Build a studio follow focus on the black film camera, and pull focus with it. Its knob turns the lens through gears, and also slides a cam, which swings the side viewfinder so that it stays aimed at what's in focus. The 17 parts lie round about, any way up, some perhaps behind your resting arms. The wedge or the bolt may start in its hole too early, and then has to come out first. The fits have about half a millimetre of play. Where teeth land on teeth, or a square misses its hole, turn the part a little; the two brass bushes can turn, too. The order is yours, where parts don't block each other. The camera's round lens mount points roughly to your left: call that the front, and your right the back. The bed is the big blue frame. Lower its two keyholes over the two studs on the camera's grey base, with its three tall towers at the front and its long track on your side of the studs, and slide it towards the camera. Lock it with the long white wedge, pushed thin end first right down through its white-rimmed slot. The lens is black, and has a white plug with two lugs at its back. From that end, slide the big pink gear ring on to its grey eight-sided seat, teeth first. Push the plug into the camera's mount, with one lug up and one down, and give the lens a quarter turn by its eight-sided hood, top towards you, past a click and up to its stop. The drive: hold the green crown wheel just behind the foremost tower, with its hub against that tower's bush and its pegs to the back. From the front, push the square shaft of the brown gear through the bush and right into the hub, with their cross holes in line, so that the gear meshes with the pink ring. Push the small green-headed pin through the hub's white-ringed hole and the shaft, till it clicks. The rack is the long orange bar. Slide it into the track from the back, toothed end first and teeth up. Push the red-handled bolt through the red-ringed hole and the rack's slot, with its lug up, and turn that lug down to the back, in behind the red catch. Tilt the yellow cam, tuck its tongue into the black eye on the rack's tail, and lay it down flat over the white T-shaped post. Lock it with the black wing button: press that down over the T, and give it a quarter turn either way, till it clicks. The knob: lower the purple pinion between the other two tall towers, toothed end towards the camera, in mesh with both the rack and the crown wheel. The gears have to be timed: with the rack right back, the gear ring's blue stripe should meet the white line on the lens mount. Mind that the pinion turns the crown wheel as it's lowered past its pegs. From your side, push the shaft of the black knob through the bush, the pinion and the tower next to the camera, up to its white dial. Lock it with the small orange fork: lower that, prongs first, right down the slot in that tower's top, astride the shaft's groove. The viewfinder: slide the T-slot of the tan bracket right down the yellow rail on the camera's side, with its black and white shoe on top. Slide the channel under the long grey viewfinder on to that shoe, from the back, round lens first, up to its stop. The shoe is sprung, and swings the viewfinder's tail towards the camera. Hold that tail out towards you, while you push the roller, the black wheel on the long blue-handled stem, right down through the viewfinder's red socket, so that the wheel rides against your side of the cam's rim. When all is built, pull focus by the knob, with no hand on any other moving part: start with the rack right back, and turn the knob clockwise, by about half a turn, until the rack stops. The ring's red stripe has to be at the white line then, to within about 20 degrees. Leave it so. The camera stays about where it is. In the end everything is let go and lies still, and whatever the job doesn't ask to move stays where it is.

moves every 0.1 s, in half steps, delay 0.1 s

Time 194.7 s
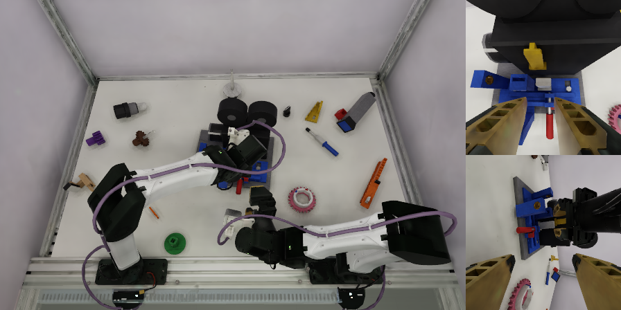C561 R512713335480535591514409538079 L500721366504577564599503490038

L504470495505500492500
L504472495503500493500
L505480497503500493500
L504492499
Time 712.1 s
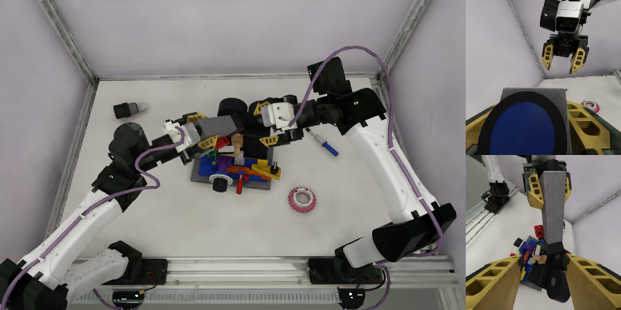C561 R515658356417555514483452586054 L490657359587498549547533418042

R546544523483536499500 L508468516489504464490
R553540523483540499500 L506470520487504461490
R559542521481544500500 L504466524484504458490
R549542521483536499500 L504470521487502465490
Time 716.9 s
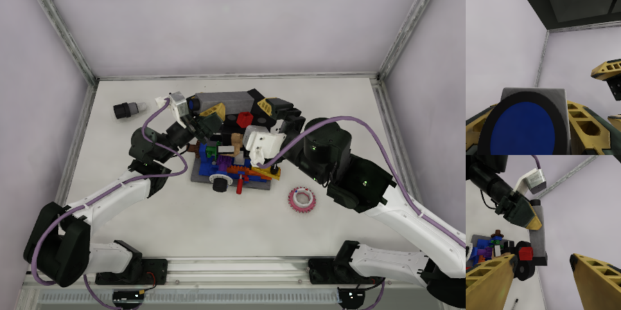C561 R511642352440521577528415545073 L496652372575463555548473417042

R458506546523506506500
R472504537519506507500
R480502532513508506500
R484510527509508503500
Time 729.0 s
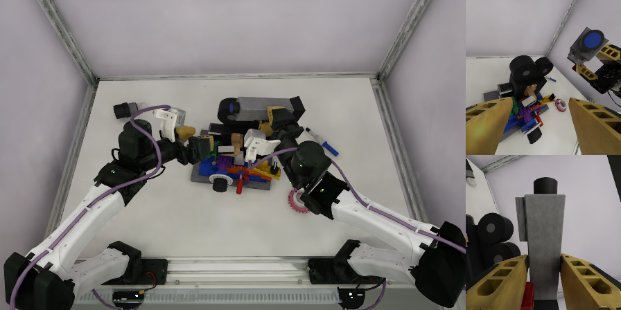C561 R522661370469495595532405505040 L482681363574529561567453442080

R535542499509516485490 L504506495487502520500
R537538495509516485490 L503510493485502521500
R542536492512516485490 L502516492479502523500
R549552487514518484490 L503516493478502524500
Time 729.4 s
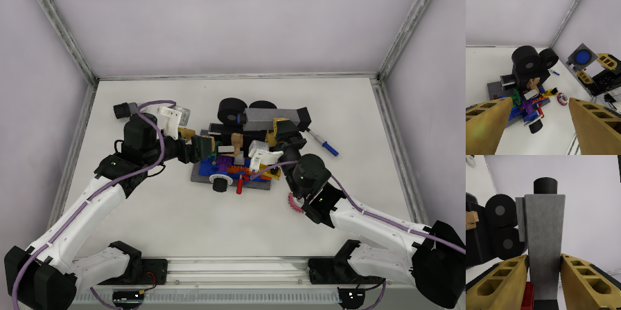C561 R527671369475495597525403501040 L482684363570542558571454447080

R534564494511518481490 L502522492474502529500
R518564502510516482490 L502528489469502532500
R494564513507512481490 L501534487464502536500
R480568518506510480490 L497538485460502538500
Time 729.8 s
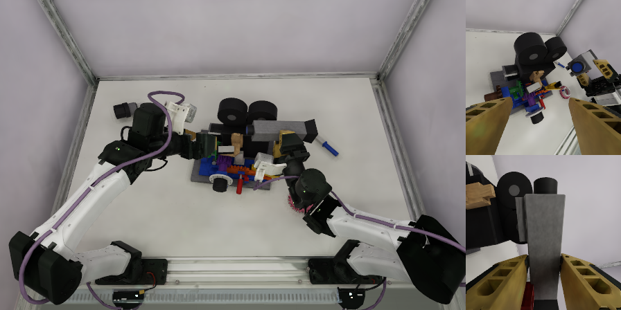C561 R533683368482494598517401497040 L482687363564557551577455455080

R475558514505508482490 L496538486460502538500
R474550507506504484490 L497536485462504537500
R482542502505504485490 L503524491471504529500
R487540502503504486490 L506512494481506519500
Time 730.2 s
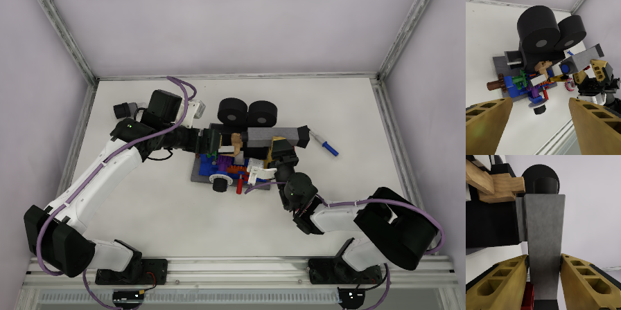C561 R529695371485496599508400497040 L482691364554575539584459464080

R490534499501504487490 L506502494490506514500
R483530496500502488490 L505498492495506510500
R478526495497502488490 L503494491498506508500
R473526496497500488490 L505496490499508506500
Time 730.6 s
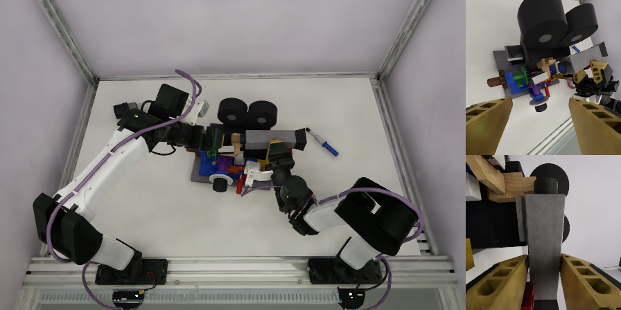C561 R528698371487495599505400496040 L482693364550579535586460467080

R474524500497500488490 L505496490499508506500
R473518503498500489490 L505494492501508504500
R469508504499498491490 L506494491501508504500
R466502503500496493490 L505496492501506504500
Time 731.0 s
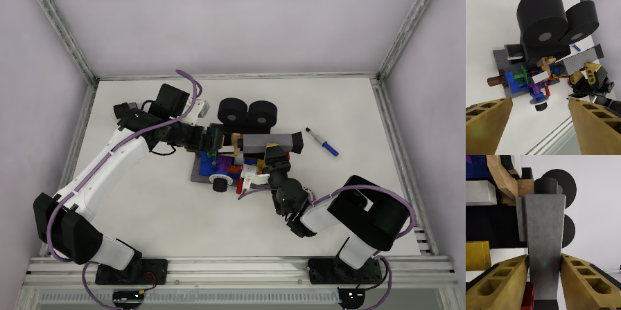C561 R526701370487497599503400498040 L482693364550580534586461466080

R466504503500496493490 L504498495
R473510503499496491490
R479512504499498491490
R482508505499498491490
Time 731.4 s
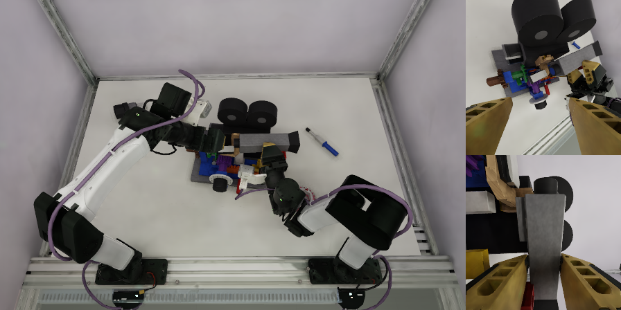C561 R524701370486497599504400497040 L483692363549581533585462464080

R482508505499498491490
R481508503499498491490
R482508505499498491490
R485508503497498492490
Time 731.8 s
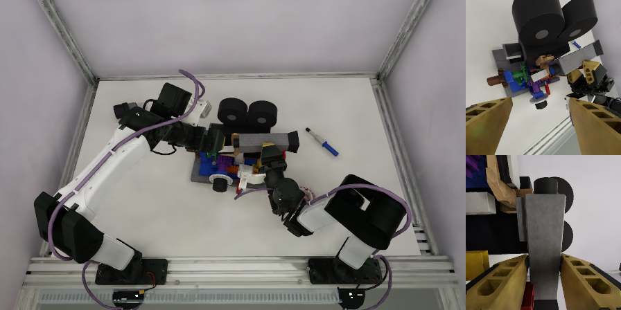C561 R523701370486497599503400497040 L482692363549581533586463464080

R491508501498500494490
R496510501
R497510499
R500508500
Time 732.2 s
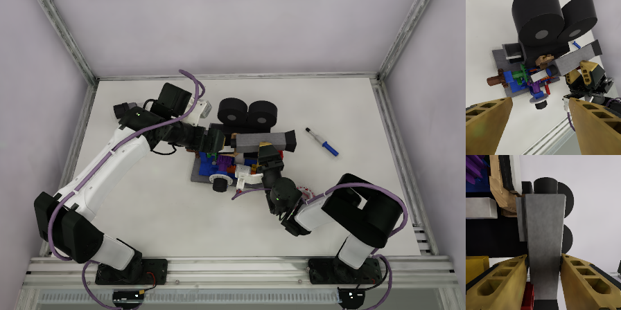C561 R521701370485497599501400497040 L482692363549581533586463464080

hold
hold
R501506502497502499490
R501508502494502499490
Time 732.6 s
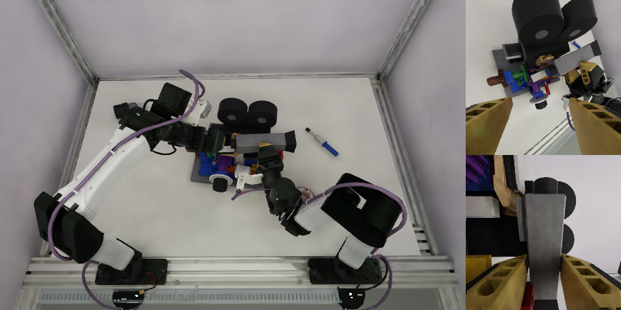C561 R521702370486497599500400497040 L483692363549581533586463464080

R496504501
R493500500
R490494499
R493492500
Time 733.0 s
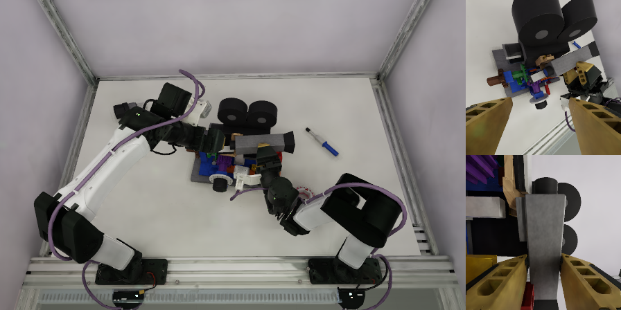C561 R521703371486500599497400500040 L483692363549581533585463464080

R494492499502502506490
R497494499502502506490
R497496499
R500496500
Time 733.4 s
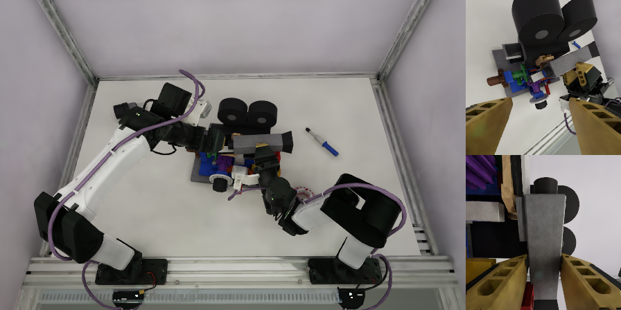C561 R519703370487500599497400499040 L483692363549581533586463464080

R500494500
R501494502502500506490
R501494502502500506490
R500494500502500506490
R500494500
R500494500
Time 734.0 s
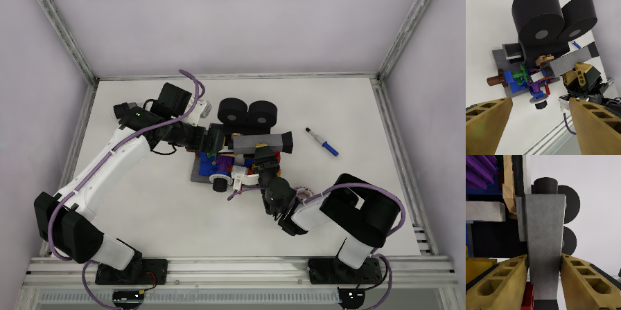C561 R519703370487500599497400500040 L483692363549581533586463464080

R500494500
R500494500
R501496502
hold
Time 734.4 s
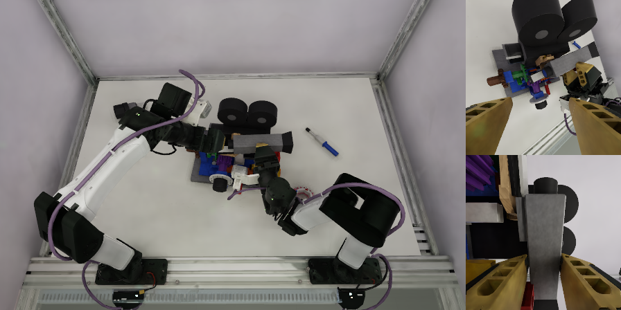C561 R519702370487499599499400499040 L483692363549581533586463464080

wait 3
R500498500
R500494500
R500496500
hold
hold
R500498500
R497498499
R496498501
R493498500
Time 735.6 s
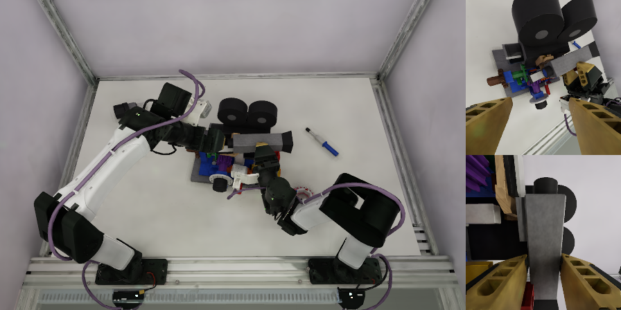C561 R519701371487498599501400498040 L483692363549581533585463464080

R492500498
R489502498
R486504497
R483504496
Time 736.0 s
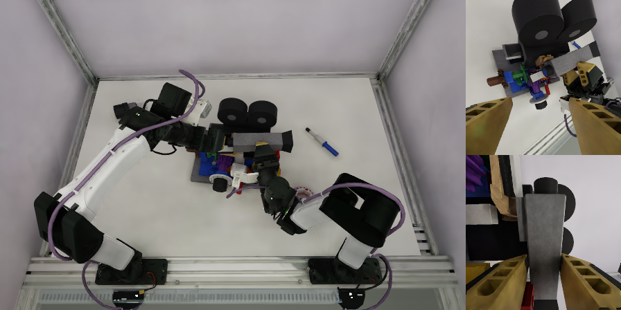C561 R519701371488498599501400498040 L483692363549581533585463464080

R480506499
R482510498
R484516498497498495490
R491516497497498495490
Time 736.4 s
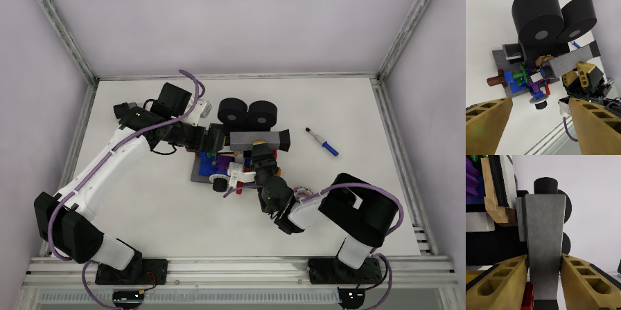C561 R517700371488497599502400497040 L483692363549581533585463464080

R493514497
R495514496
R495514496
R495514496
R496512498
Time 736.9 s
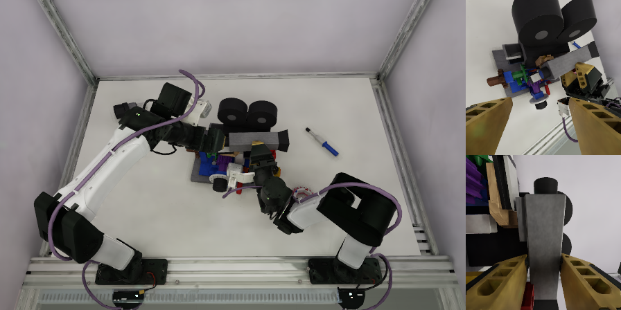C561 R516700371487497599502400498040 L483692363549581533585463464080

R499508498
R500506500
R500506500
R500506500
R500506500
R500506500
R500506500
R500506500
R500506500
R500506500
R500506500
R502506499
R504508499498498497490
R512506500
R519506500497498495490
R529506500497500495490
R532506498497498495490
R531506496497498495490
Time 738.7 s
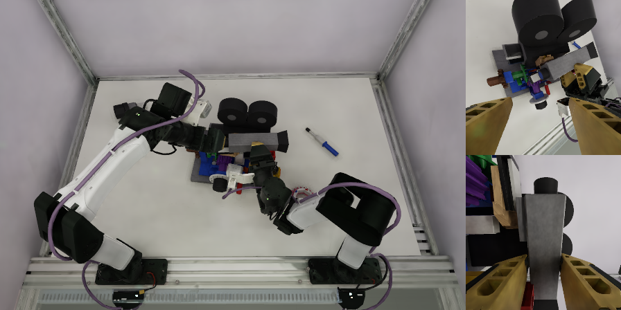C561 R516701370486498599502400498040 L483692363549581533585463464080

R532504498497500495490
R531502499497502495490
R528504499
R525504498
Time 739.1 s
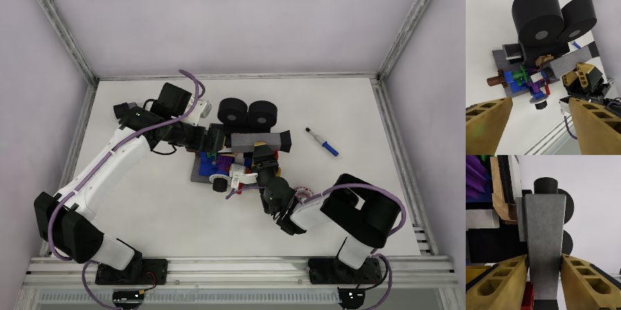C561 R518701370486498599502400499040 L483692363549581533585463464080

R522502497
R521502499499500498490
R521506499
R518510498498502497490
R511510498
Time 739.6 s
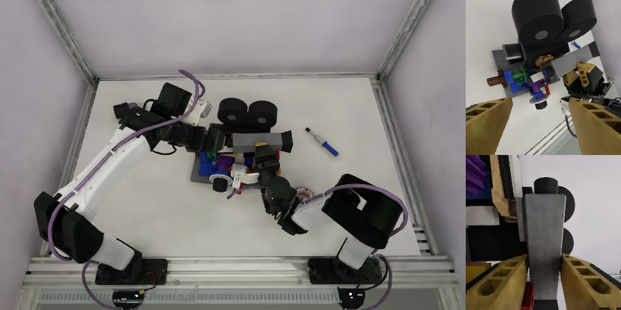C561 R519701370486499599502400499040 L483692363549581533585463464080

R506510498
R503510498
R502510499
R502510499
R504510499
R504510499
R504508499
R504510499
R504508499
R504508499
R504508499
R504508499
R503508501
R504508499
R503508501
R503508501
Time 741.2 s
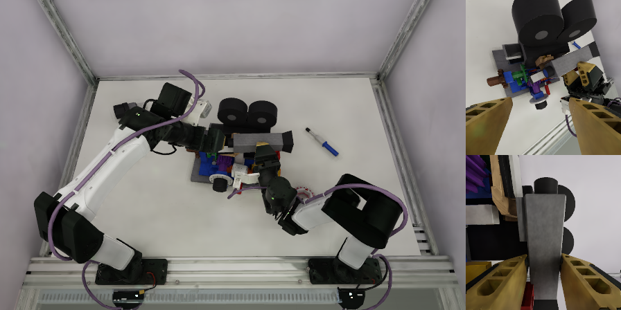C561 R520702370487499599501400499040 L483692363549581533585463464080

hold
R496488501
R496490501
R497490502
R497490502
R494490502
R489488502503500501490
R488488503
R487488502
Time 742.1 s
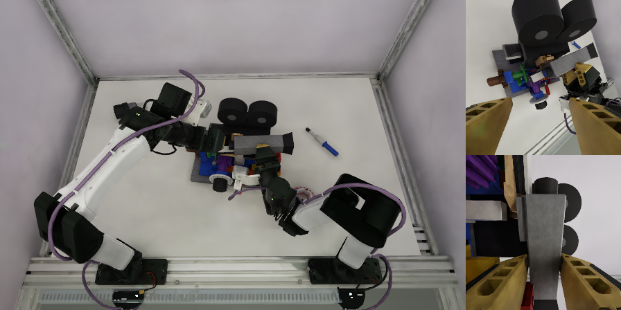C561 R520703370487501599499400501040 L483692363549581533585463464080

R487488502
R488488500
R488488500
R487486499
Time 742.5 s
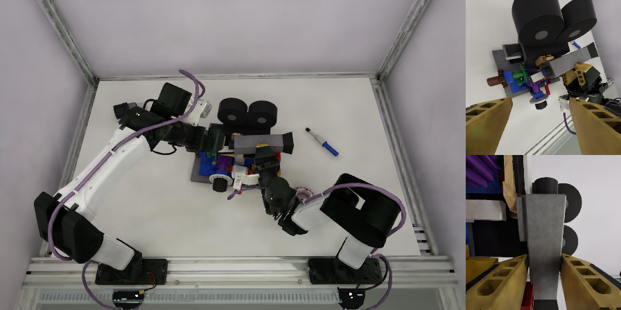C561 R520703371488501599498400501040 L483692363549581533585463464080

R486486500
R488486500
R490486499
R490484499503496505490
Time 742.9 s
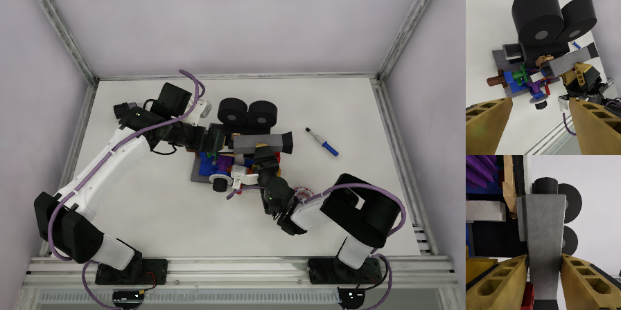C561 R519703371489501599497400501040 L483692363549581533585463464080

R490484499503496505490
R490484499503496505490
R490484499503496505490
R490484499503496505490
R490484499503496505490
R492486498
R494486499
R494488499
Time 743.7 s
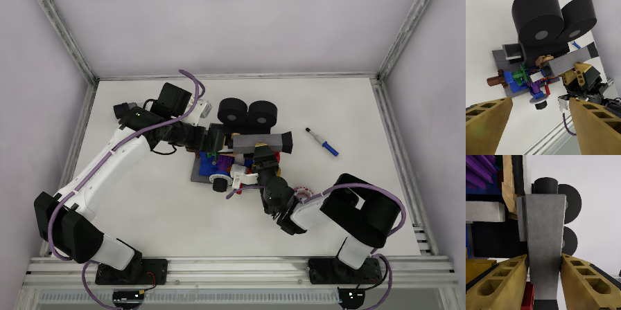C561 R519703371488501599497400501040 L483692363549581533585463464080

R494488499
R496488498
R496490498
R497492499
R497490499
R497490499
R497492499
R497492499
R499492498
R499492498
R499494498
R500494500
R500496500
hold
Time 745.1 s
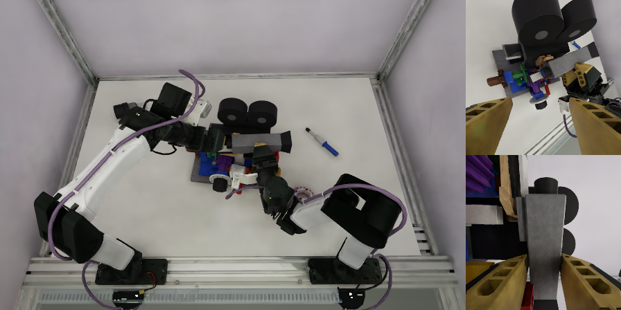C561 R518702371487500599498400500040 L483692363549581533585463464080

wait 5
R499496498
R499496498499498503490
R496498498
R496498498
R495498496499496503490
R495498496
R493498497
R492498495
R491498497
R489498498
R488500496
R483500496
R479500497
R479498497
R481502500
R483502499
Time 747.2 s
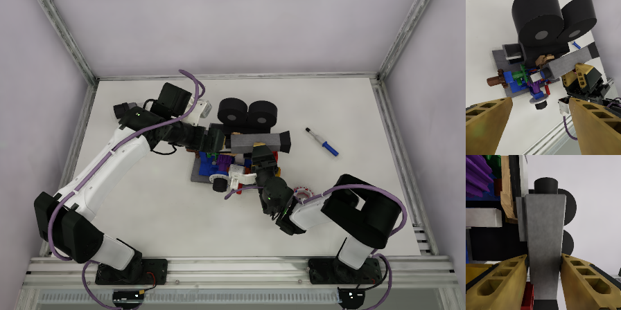C561 R518701370487500599499400500040 L483692363549581533585463464080

R483502499
R483502499
R483502499
R484502501
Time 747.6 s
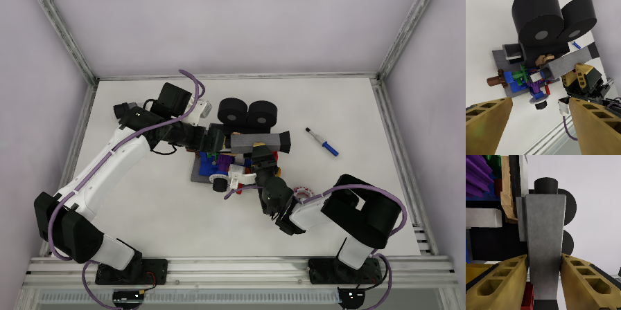C561 R517701370488500599499400500040 L483692363549581533585463464080

R484502501
R486502500
R497512499
R507522500
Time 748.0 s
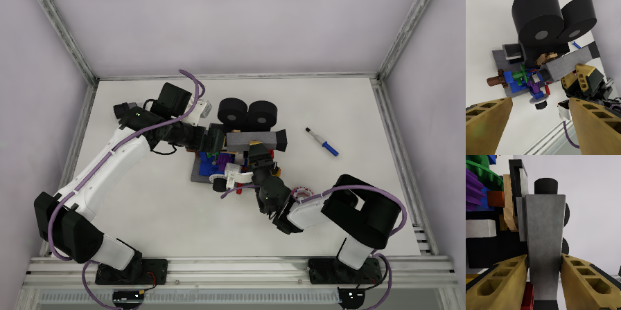C561 R514699370485498599502400498040 L483692363549581533585463464080

R507522500497500495490
R507520500497502495490
R507520500496502493490
R507520500496500493490
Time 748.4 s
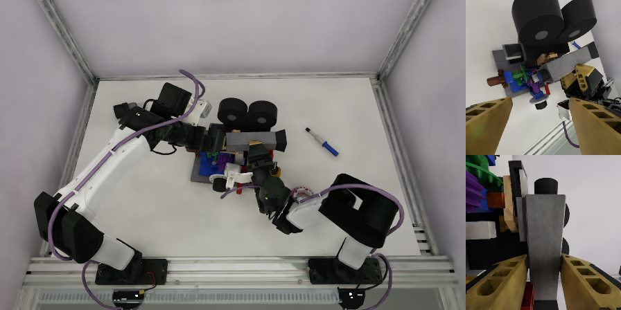C561 R514699370485497599503400498040 L483692363549581533585463464080

R507520500496500493490
R507520500496500493490
R507518500496500493490
R506514501497500492490
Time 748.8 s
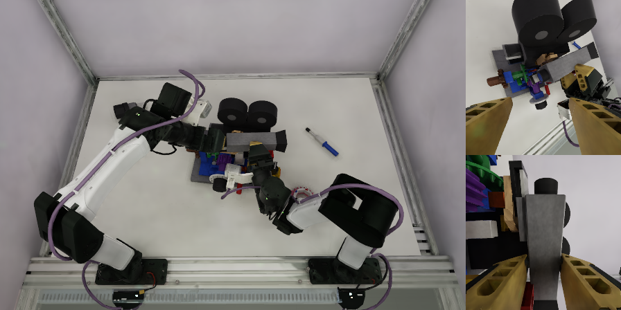C561 R514699370485498599503400498040 L483692363549581533585463464080

R506514501497502492490
R504514499497502492490
R504514499497502492490
R504518499496502491490
R503520501495504489490
R501524502493504490490
R499528503492504488490
R498528501492504488490
R497528502492504488490
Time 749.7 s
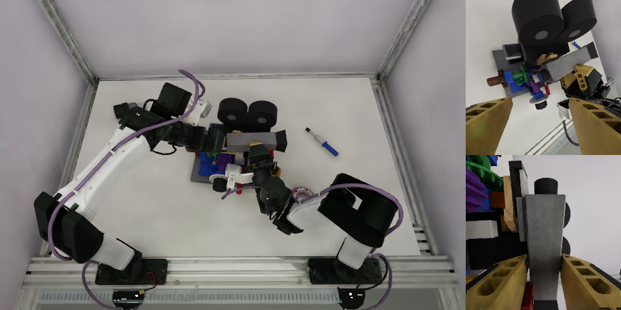C561 R514700370485498599503400498040 L483692363549581533585463464080

R498520501495504489490
R498504501498504494490
R498504501498502494490
R498506501498502494490
R498506501498504494490
R498504501498504494490
R498504501498502494490
R498504501
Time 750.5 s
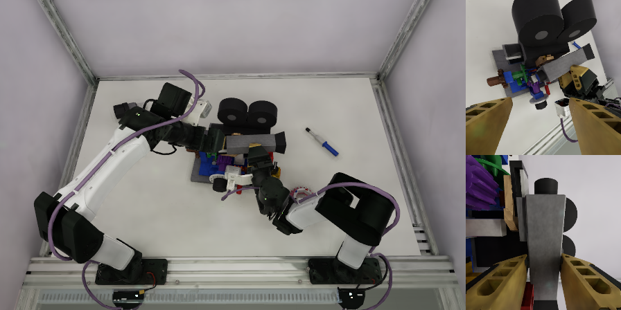C561 R514702370485500599500400500040 L483692363549581533585463464080

R498504501
R500506500
R501506502
R501506502
